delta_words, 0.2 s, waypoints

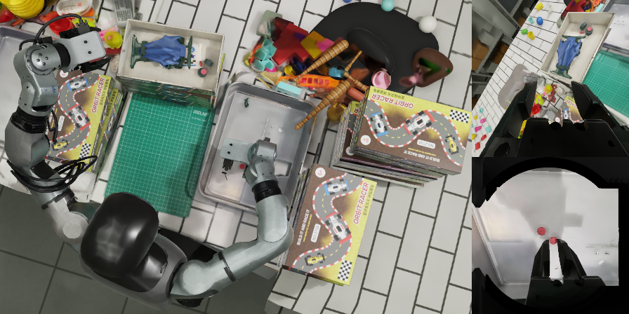R 45 1241 163, -13 99 4, 29 0 96, 12. L -278 980 373, 52 72 46, 27 37 -89, 54. Camera 1256, 0 99 14, 100 0 0

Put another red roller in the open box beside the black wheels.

R left 1 up 33 away 6 tipaway 1 cw 3 tipleft 1 close 12 L right 0 open 1
